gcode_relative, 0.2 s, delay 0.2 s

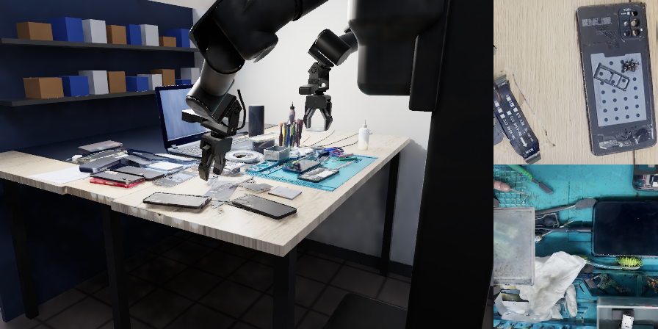R 269 -247 121, -1 0 -100, 100 -1 -1, 63. L 401 239 40, 26 -3 -97, -3 -100 3, 51. Camera -266 1089 352, 52 -82 -26, -84 -54 0

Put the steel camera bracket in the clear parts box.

T1 G91 G1 X0.0 Y0.0 Z0.0 A0.0 B0.0 C0.0 S59.3
T2 G91 G1 X0.0 Y0.0 Z0.0 A0.0 B0.0 C0.0 S40.6
